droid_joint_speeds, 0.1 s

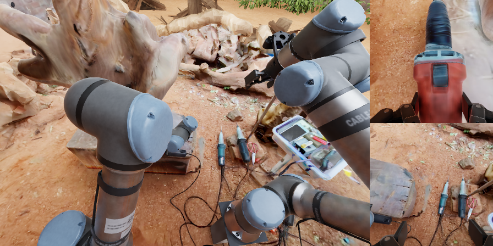R joints -72 -54 -112 -78 81 15, 374 -358 545, 47 0 -88, 2 -100 1, 88. L joints -122 -122 -115 -46 117 -116, 404 36 76, 8 49 -87, 99 -16 -1, 61. Camera -100 6 891, 66 -13 -74, -12 -99 6

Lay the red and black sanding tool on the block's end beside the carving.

[0.00, 0.00, 0.00, 0.00, 0.00, 0.00, 0.00, -0.01, 0.16, -0.10, -0.06, 0.00, -0.01, 0.76]
